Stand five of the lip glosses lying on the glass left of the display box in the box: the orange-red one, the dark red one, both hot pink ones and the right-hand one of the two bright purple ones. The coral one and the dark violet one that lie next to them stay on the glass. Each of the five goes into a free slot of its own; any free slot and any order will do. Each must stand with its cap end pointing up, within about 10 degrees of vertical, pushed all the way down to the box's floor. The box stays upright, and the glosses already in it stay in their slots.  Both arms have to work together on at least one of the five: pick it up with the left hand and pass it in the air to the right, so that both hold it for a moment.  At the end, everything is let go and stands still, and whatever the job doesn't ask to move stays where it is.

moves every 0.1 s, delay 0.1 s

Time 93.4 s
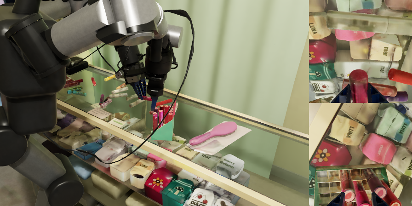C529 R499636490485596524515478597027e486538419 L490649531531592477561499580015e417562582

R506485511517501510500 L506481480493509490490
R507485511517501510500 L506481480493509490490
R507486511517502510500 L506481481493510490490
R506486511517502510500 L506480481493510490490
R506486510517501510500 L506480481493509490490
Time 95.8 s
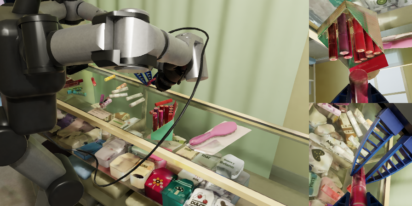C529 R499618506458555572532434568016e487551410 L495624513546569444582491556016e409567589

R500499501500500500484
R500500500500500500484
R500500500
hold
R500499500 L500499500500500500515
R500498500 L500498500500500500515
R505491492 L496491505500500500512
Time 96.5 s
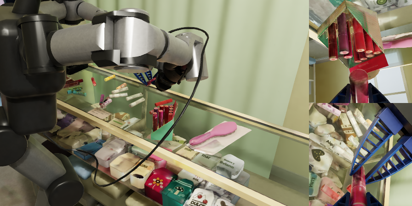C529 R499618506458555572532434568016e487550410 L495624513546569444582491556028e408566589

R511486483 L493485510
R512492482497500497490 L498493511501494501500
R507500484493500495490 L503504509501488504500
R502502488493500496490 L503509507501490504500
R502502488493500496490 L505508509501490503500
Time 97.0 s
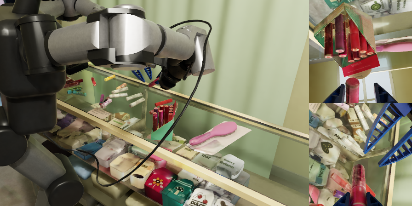C529 R503615499460562568529438573016e485547408 L494622517549571450575494565029e407562590

R503503487492499496490 L505509510501487504500
R502502488493499497490 L504508508501489504500
R502502488493500496490 L504508506501490504500
R503503486492500495490 L505510507501488505500
R502502489494499496490 L503509506501489504500
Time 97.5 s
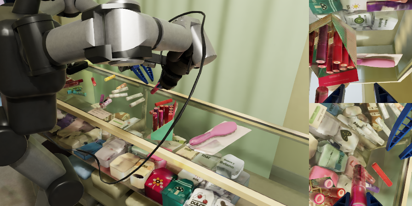C529 R505617492465574558525448582016e483545406 L497627521553576462558500581029e409558588

R502502488494499497490 L503509506501489504500
R502504486492500496490 L504510507501488504500
R502503488493500496490 L504508507501490504500
R501502488493499496490 L504509507501489504500
R503503486492499496490 L505509508501487505500
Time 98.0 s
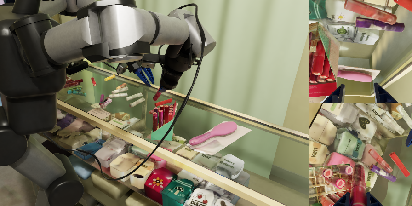C529 R506619485470583548521457588016e482542405 L499631525554580474539503592029e412556585

R502503489493500497490 L504509506501490504500
R502505489493500497490 L505508507500489504500
R502507487493499496490 L505510509500487505500
R501506489494499496490 L505508507501489504500
R500508491494500497490 L505508507501489504500
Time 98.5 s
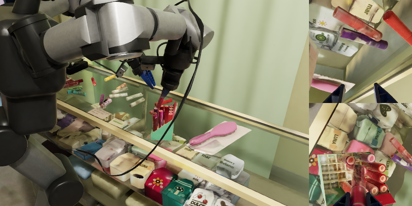C529 R508621479476590536518467593016e481541406 L501635529551585486518506598029e417556580

R501511492495500498490 L505509508501488505500
R501511494496499498490 L504509507501489504500
R500513496497499499490 L504509507500489504500
R499515497498500500490 L504509508501488505500
R499514497498500500490 L504508507501488504500
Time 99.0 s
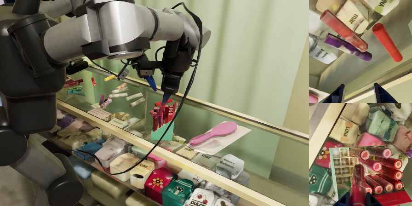C529 R508627477479593531517472595016e482541406 L503640533546589498495505600029e422557575

R498513498 L504507505500490504500
R498513500 L504508507500490504500
R499513499 L504507506501490503500
R499511499 L503506504501492503500
R499509499 L503505504500493503500e506508493
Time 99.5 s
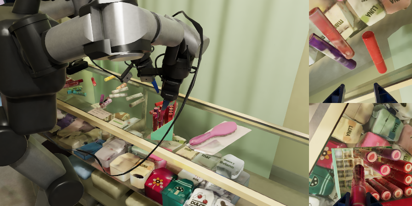C529 R508632477479593530517473595016e483542407 L505643536540592506477504597029e426559570

R499509499 L503505505500493503500e505508494
R499509500 L502506503500494502500
R499508499 L501505502500494502500
R499507499 L501505503500495502500
R499507499 L501505503500495502500
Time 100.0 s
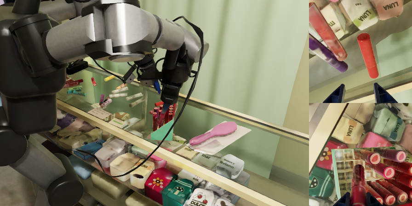C529 R508635477479593530517473595016e483543408 L506645538535593510467503594029e428561566

R499506499 L501505503500496502500
R499506499 L501505502500497502500
R499505499 L500504503500497502500
R499505499 L500504502500497501500
R499505499 L501504502500497501500
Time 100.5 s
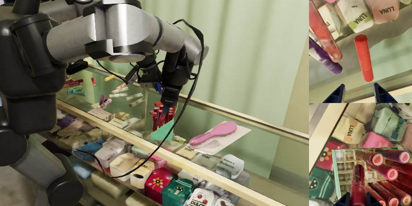C529 R508637477479593530517473595016e484544409 L507646539532594512460502592029e430563564

R499505499 L501504502500497502500
R499505499 L500504502500497502500
R499505500 L500504501500497501500
R499505499 L500504501500497501500
R500505499 L500504502500497501500
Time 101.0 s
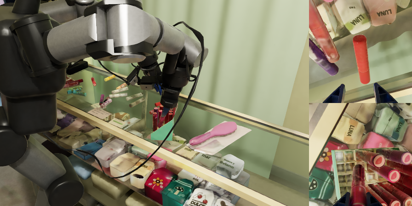C529 R508639478479593530517473595016e484544409 L507647540530595514456501590029e431564562

R500506499 L501504503500496502500
R500505499 L500504503500496502500
R499504499 L500503501
R499503499 L500503500
R499503499 L500502500
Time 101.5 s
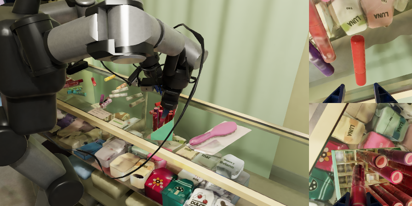C529 R508640478479593530517473595016e485544409 L508648541527595515452500587029e432565560

R499502499
R499502499
R499502499
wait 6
R500501499500499499490 L500502500
R500503498 L500504500
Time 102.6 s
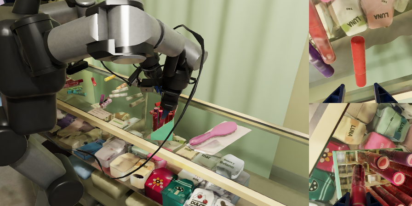C529 R508641477479593529516474595016e485545409 L507649541527595515451500587029e432565560

R500504499 L500505500
R500505499 L500505500
R500504499500500498490 L501504500
R501503499500500495490 L501503500
R498502500500501494490 L501504500
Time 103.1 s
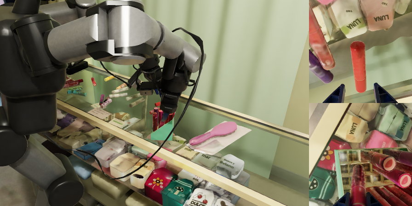C529 R508644477482594529515473595016e484545408 L507651541527595515451500587029e432566560

R495502501500501493490 L501506501
R494502502500501493490 L500507500
R493502502500500493490 L500507500
R494501499500500494490 L501508500
R495501495500500496490 L501508500
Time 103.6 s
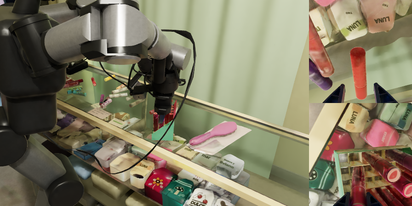C529 R506645477495596529513472595016e483543407 L507654541527595515452500587029e432568559

R496502498495500498490 L501507500
R498502504491500499490 L501507500
R499501508491499499490 L501507501
R500500507493500499490 L500506501
R500500506494500499490 L500505500
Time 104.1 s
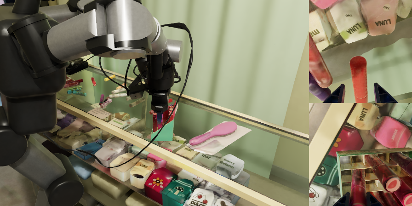C529 R505646478497599517513484598016e485542412 L507658541527595515452500587029e432570559

R500499506494500498490 L501505500
R501499506495500498490 L501505500
R501499506496499499490 L500504500
R501499505496500499490 L500504500
R501499504 L501503500
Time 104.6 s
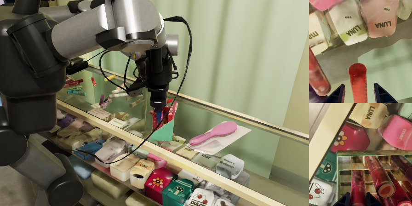C529 R504647480499600507512493599016e488540420 L507660541527595515452500587029e432571558

R501499504498500499490 L501502500
R502499504497500499490 L501502500
R502499504497500499490 L501503500
R501499504497500499490 L500504500
R501499505497500499490 L500503501
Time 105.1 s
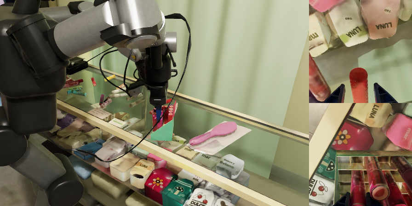C529 R504647481500600502512498599016e489540425 L507662541527595515451500587029e433572558

R501499504 L500502500
R501500503 L501502500
R501501502 L501502500
R501501502
R501502502
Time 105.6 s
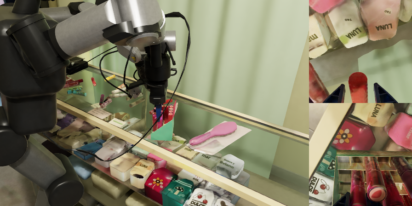C529 R504647481500600500512500599016e489540427 L507663541527595515451500587029e433573558

R501503502
R501503502
R500500500
hold
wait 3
R500500500500500500514 L500500500500500500471
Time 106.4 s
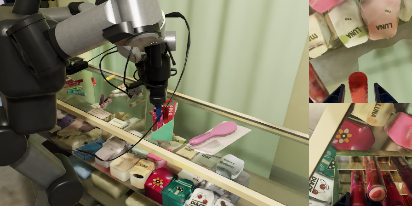C529 R505647481501600501512499599016e489540427 L507663541527595515452500587029e433573558

R500500500500500500512 L500500500500500500471
R500500500500500500510 L500500500500500500484
R500499501 L500499500500500500486
R500486501502500502500 L500483500500504498486
R500472501505500503500 L500466500500509497486
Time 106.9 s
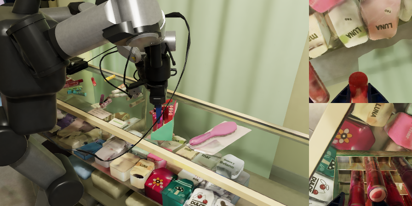C529 R503645481498600501511499599027e488540425 L507661540528595514454500589015e432571560

R504471505509501504500 L502465498500513494490
R502478507511501505500 L499475494500516493490
R502485507511501506500 L496483490500518494490
R501488508511501506500 L496483489500517494490
R502490508511502506500 L495484488500517493490
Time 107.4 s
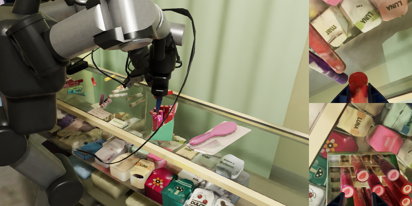C529 R503635484489598519512483598027e485539416 L506649537540591504481504598015e426564570

R501490508511501506500 L495484488500517493490
R502489508511501506500 L494485488499517493490
R502489508511501506500 L495485488499517493490
R502490508511501506500 L494486489500516494490
R501490508511501506500 L494486488500516494490
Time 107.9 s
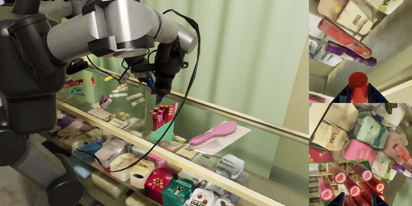C529 R503630489478590538515465593027e484542410 L503642530550586489513505599015e420560578

R502490508511502506500 L495485488500517493490
R502489507511502507500 L495486488499517493490
R502490507510501507500 L494486488499517494490
R502490507510501506500 L493486489499516494490
R501490508510501506500 L494485489499516493490
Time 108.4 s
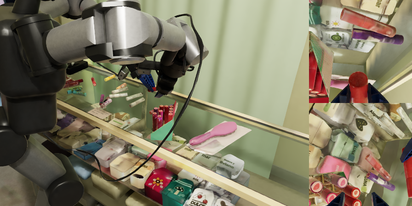C529 R502624494468577555520449584027e484545407 L500635523554579472545501589015e414559584

R501490507510501507500 L494486488500516494490
R501490507511500507500 L494486488500516494490
R501491507511500506500 L495486488499516494490
R501491507510501506500 L494486489499516494490
R500491507510501507500 L495485489499516494490
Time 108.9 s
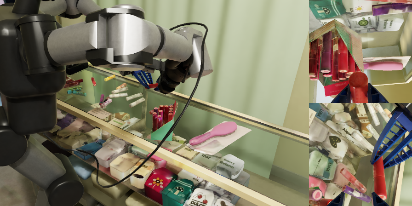C529 R502619498460561569527436572027e485549407 L496629516551574455571494571015e410560587

R499492508509500506500 L496486491499514494490
R499493508508500505500 L497487493499512495490
R496491511506500504500 L498485497499509497490
R494491512504501503500 L500481499499506498490
R493490513 L501481500
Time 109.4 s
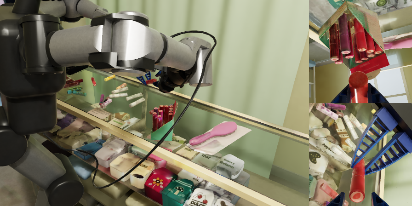C529 R501614503456548576533430563027e486551408 L494621512545569444583489554015e409563589

R493491511 L501483501
R497493507 L501489501
R499496503 L501495501
L501498501
L501498501
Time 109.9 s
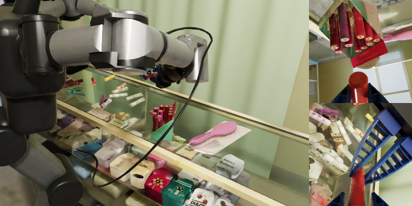C529 R499613506456547576534430563027e486551408 L494618513546569444584489554015e408562589

hold
hold
hold
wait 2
R500500499500500500472
R500500499500500500472
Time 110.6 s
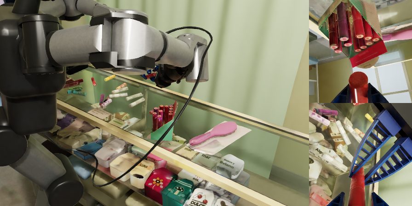C529 R499612506456547576533430563016e486551408 L494617513546569444583489554015e408562589

R500500500500500500484
R500500500500500500484
R500500500500500500484
hold
R500499500 L499499500500500500516
R500498500 L499498500500500500516
R503496495 L498495502500500500512
R505494491 L496492505
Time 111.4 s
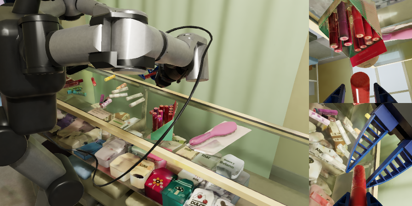C529 R499612505456547576533430563016e486550408 L494616513546569444583489554030e408561589

R508493489 L496491506
R507493488 L496491505
R503499489495500496490 L495490506
R500504490490501492490 L494488507
R497502494492500493490 L495490506
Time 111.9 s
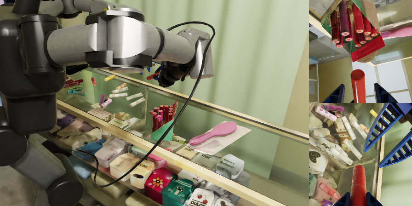C529 R501611500459556572530433568016e484548405 L491612516546569444583489554030e404559591

R495503493491500492490 L496490505
R495506491488501491490 L495490506
R495502494492500493490 L496491505
R496503493491500492490 L498496502
R496507489487501490490
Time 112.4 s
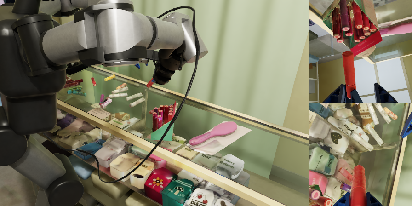C529 R500614495469573561523444579016e480543402 L489608519546569444583489554030e402558593

R493505490486500489490
R493505490486500489490
R492505490486500489490
R493506489486500488490
R492507489485500488490
